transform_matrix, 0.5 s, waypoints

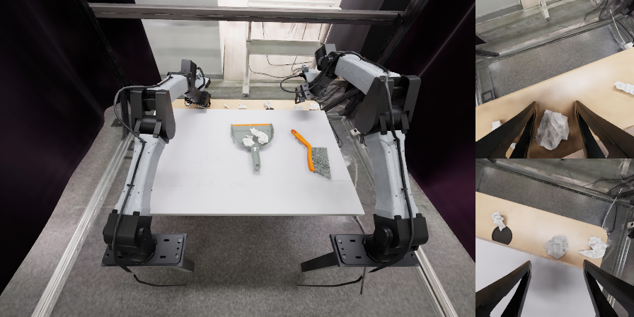R 603 -239 56, 43 12 -90, 30 -95 2, 77. L 658 230 -7, 56 -19 -81, -35 -94 -2, 57. Camera -83 65 553, 58 -1 -81, 0 -100 1
right matrix: 0.854 0.300 0.426 0.603 0.276 -0.954 0.119 -0.239 0.442 0.016 -0.897 0.056; gripper: 0.077
left matrix: 0.753 -0.348 0.559 0.658 -0.291 -0.937 -0.192 0.230 0.591 -0.018 -0.807 -0.007; gripper: 0.057

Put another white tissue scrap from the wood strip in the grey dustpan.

right matrix: 0.844 0.324 0.428 0.603 0.293 -0.946 0.139 -0.234 0.450 0.008 -0.893 0.052; gripper: 0.078
left matrix: 0.787 -0.182 0.589 0.644 -0.160 -0.983 -0.090 0.234 0.596 -0.024 -0.803 0.039; gripper: 0.063
